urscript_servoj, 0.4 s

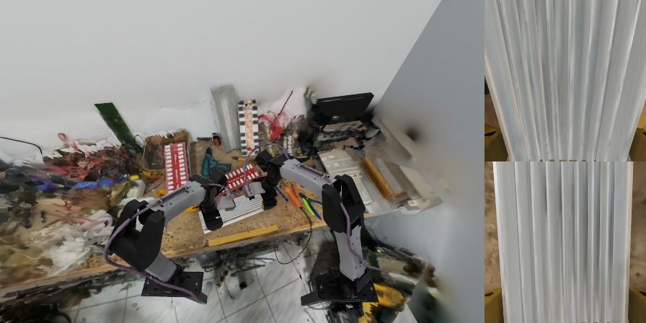R joints 36 123 98 -59 -17 -76, 323 -11 75, -10 31 -95, 92 38 3, 79. L joints -27 91 57 -55 0 39, 239 187 71, 2 -1 -100, -92 -40 -2, 79. Camera -103 52 866, 62 2 -78, 2 -100 0
servoj([0.6335, 2.1496, 1.7164, -1.0329, -0.3017, -1.3206]) # right
rq_move(40) # right
servoj([-0.4796, 1.5938, 1.0030, -0.9584, 0.0080, 0.6873]) # left
rq_move(40) # left

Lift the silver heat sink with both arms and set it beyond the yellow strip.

servoj([0.6304, 2.1832, 1.6862, -0.9797, -0.3180, -1.3275]) # right
rq_move(121) # right
servoj([-0.4740, 1.6139, 0.9617, -0.9060, 0.0123, 0.6917]) # left
rq_move(119) # left
